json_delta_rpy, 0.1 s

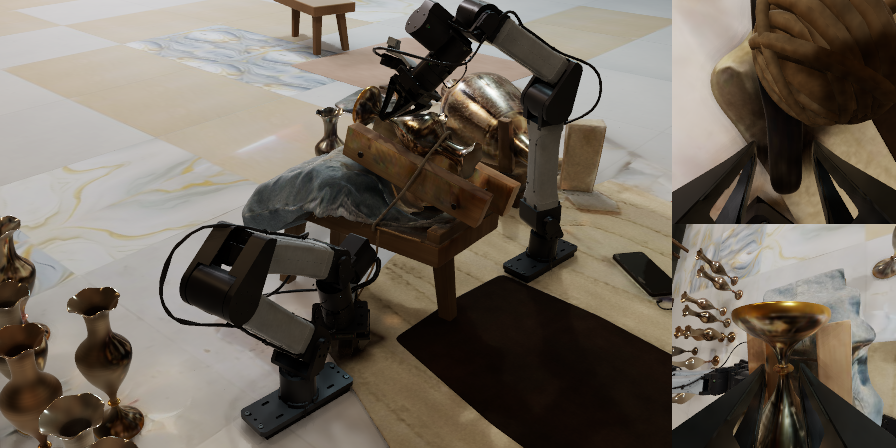R 175 -23 394, 47 47 -75, 21 -88 -42, 36. L 55 197 22, 17 -29 -94, -69 -71 10, 59. Camera -745 899 851, 67 -57 -47, -65 -76 0

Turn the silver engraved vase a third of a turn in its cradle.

{"left": {"grip": 0.59}}
